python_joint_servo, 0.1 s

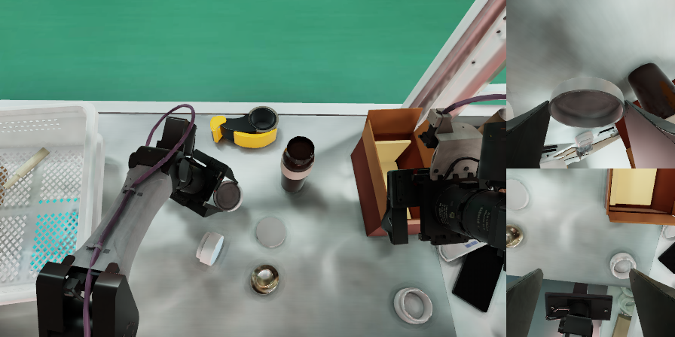R joints -8 84 107 -84 -6 -9, 281 -260 298, 49 4 -87, 4 -100 -2, 87. L joints -13 121 98 -51 17 -70, 425 49 78, 18 -35 -92, 78 -51 35, 72. Camera 149 0 786, 43 -3 -90, -6 -100 0
right.servo_j([-0.148, 1.471, 1.876, -1.474, -0.112, -0.157])
right.gripper.move(0.087)
left.servo_j([-0.219, 2.120, 1.715, -0.898, 0.305, -1.219])
left.gripper.move(0.072)

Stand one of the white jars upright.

right.servo_j([0.015, 1.433, 1.684, -1.273, -0.194, -0.172])
left.servo_j([-0.179, 1.761, 1.328, -0.587, 0.718, -1.060])
left.gripper.move(0.031)
